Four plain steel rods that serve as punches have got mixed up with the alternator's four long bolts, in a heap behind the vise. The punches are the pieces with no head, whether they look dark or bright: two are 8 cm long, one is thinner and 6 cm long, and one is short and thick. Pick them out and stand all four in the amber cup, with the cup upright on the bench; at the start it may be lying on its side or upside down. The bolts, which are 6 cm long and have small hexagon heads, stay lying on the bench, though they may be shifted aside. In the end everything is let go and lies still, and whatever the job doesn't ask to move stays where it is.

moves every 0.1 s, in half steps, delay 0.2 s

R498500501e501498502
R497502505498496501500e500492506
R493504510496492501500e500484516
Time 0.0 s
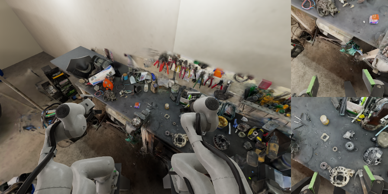C552 R578699369500590544600498504088e570652220 L399694364499586550600500503088e421653214

R488506518497488503500e499472527
R486506525495484504500e499466534
R483508530495480505500e499462542
R483510536493478506500e498456552
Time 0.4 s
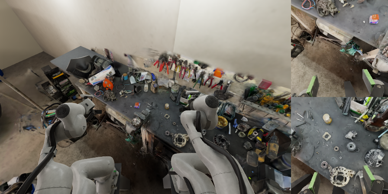C552 R576700371496590542599499511088e570649224 L399694364499586550600500503088e421653214

R480514541495476505500e498454559
R479518543496476507500e497454565
R478520550496474507500e497454571
R480524553496472509500e496454582
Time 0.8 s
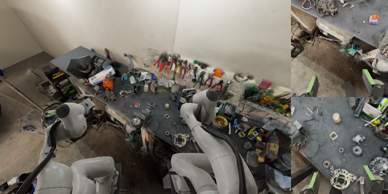C552 R572703378486592537596504527088e570640235 L399694364499586550600500503088e421653214

R479528560498472509500e498456590
R480534564501472510500e497462594
R479538566503472510500e498468598
R480544570505472511500e500472604
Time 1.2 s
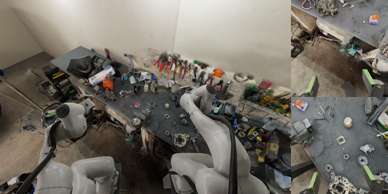C552 R568709389473591531588510546088e570632251 L399694364499586550600500503088e421653214

R484550569505472511500e501480608
R486556570507474510500e501486610
R489560572509476510500e501494610
R490566569509478510500e503502607
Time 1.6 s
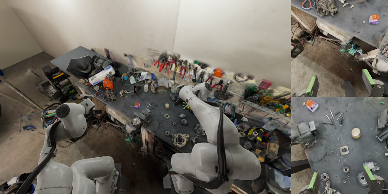C552 R564719403461588527576514563088e570627272 L399694364499586550600500503088e421653214

R491572565510480507500e503508607
R497574563512482507500e504516603
R497578557512484507500e505522598
R499580554512484505500e503528595
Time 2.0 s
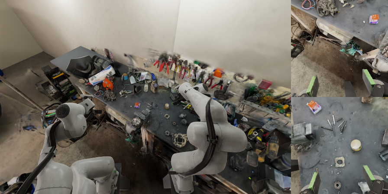C552 R562734416452584526564513576088e571627294 L399694364499586550600500503088e421653214

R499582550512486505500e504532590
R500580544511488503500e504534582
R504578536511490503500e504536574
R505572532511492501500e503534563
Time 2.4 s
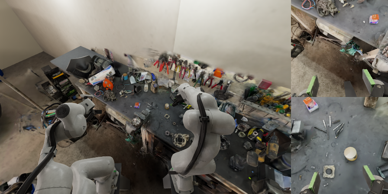C552 R562749425447580526556510582088e571632311 L399694364499586550600500503088e421653214

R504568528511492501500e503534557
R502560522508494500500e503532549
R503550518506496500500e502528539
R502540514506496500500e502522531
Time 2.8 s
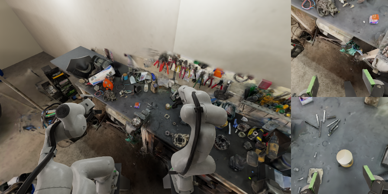C552 R563765431444578528550504587088e572639325 L399694364499586550600500503088e421653214

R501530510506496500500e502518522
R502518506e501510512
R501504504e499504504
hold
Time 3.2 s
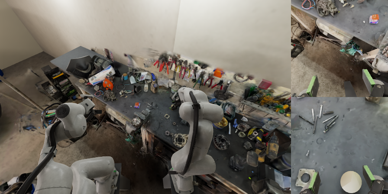C552 R564774434443577530547500588088e573644332 L399694364499586550600500503088e421653214

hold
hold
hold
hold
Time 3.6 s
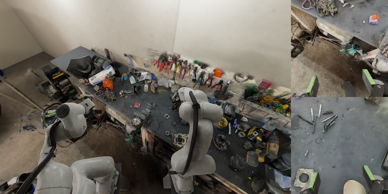C552 R564774434443577530547500588088e572644332 L399694364499586550600500503088e421653214

hold
R499500498492496486500
R501502498486490473500
R500498500484488465500
R504500499485488467500
R513502494485488467500
R508500500484488465500
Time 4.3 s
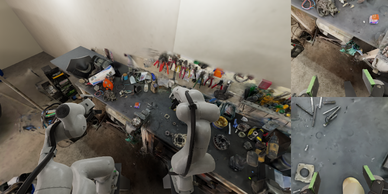C552 R563774434454586521541499591088e568644332 L399694364499586550600500503088e421653214

R504500501486488464500
R506502500488488464500
R508502500488488464500
R508500500490488463500
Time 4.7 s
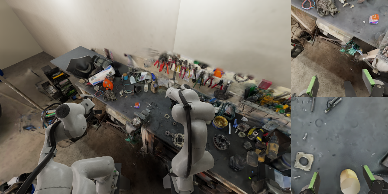C552 R565774433475597509532500595088e562644332 L399694364499586550600500503088e421653214

R506500500490488463500
R508500500492490465500
R511500501492490463500
R509500502494488462500
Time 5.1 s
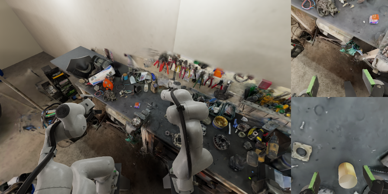C552 R566775433500600500523500597088e555646332 L399694364499586550600500503088e421653214

R506500500494488462500
R507500502496488464500
R509500502496488464500
R507500502498488463500
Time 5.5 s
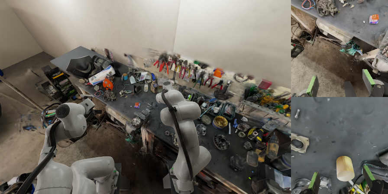C552 R567774432529596496513500599088e545649333 L399694364499586550600500503088e421653214

R505498503498488463500
R505498503500488463500
R507500504500488463500
R507500502502488462500
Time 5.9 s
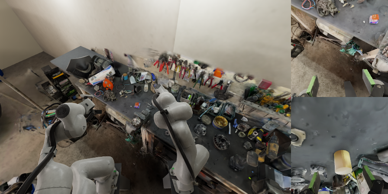C552 R568774432553585498504500600088e535654333 L399694364499586550600500503088e421653214

R505500503501492475500
R503498503500496485500
R505496505
R504498505
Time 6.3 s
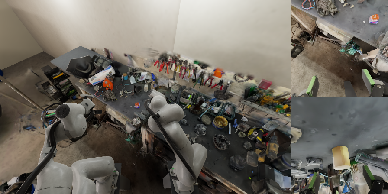C552 R568774432570572502497500600088e526659332 L399694364499586550600500503088e421653214

R501504502
hold
hold
hold
